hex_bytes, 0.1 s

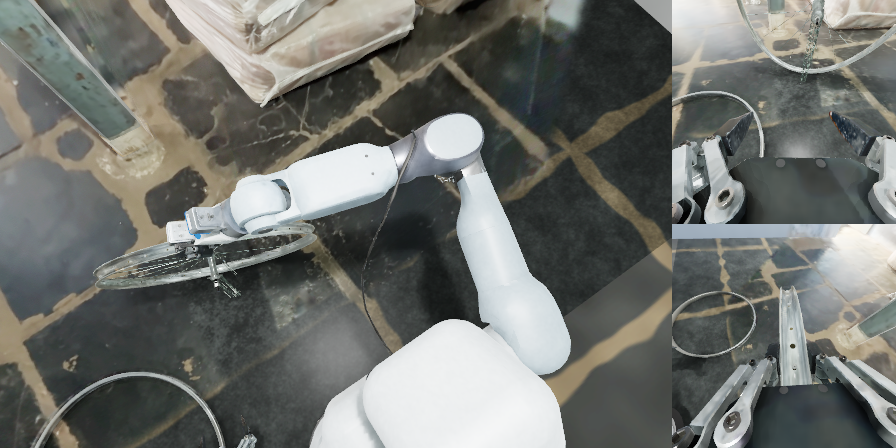R -349 888 245, -72 69 -7, -25 -16 96, 30. L -284 1158 -137, -32 58 75, 91 -2 40, 101. Camera 1453, 0 95 32, 100 0 0

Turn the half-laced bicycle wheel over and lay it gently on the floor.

8078178057F87F9810FFF800800800800800800000
